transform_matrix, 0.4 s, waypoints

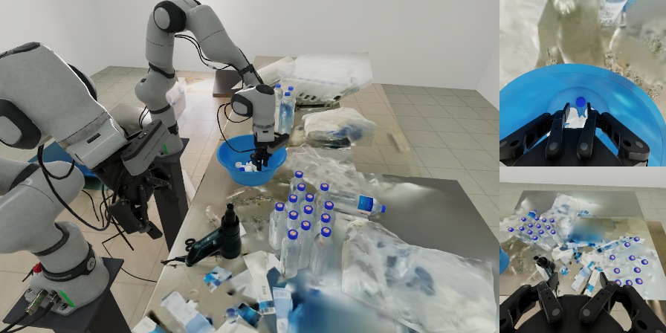R 349 -449 397, 48 -1 -88, -1 -100 1, 90. L 490 194 66, 0 0 -100, -56 -83 0, 41. Camera 552 -826 816, -9 80 -59, 99 11 0
right matrix: 0.875 -0.014 0.484 0.349 -0.008 -1.000 -0.015 -0.449 0.484 0.009 -0.875 0.397; gripper: 0.090
left matrix: 0.829 -0.559 -0.002 0.490 -0.559 -0.829 0.004 0.194 -0.004 -0.002 -1.000 0.066; gripper: 0.041

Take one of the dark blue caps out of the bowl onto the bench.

left matrix: 0.825 -0.565 -0.002 0.481 -0.565 -0.825 -0.002 0.197 0.000 0.003 -1.000 0.046
